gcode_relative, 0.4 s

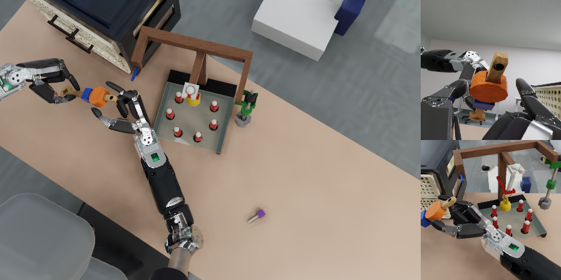R 415 124 203, 2 85 52, 99 -9 13, 62, tips 22 3 163, 10 77 151, -2 34 79, -16 33 80, -26 24 71. L 408 206 159, 5 -60 -80, 100 3 4, 13, tips -23 31 158, -10 53 146, 2 34 81, 17 32 80, 27 23 72. Camera 226 -231 1097, 21 8 -97, 39 -92 1

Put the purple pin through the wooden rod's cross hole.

T1 G91 G1 X-5.1 Y-48.1 Z-20.2 A-5.7 B-2.7 C0.6 S68.5
T2 G91 G1 X4.7 Y-7.0 Z4.3 A3.7 B-0.3 C-3.1 S0.0
T2 M100 (thumb) 0.0 0.9 -0.3
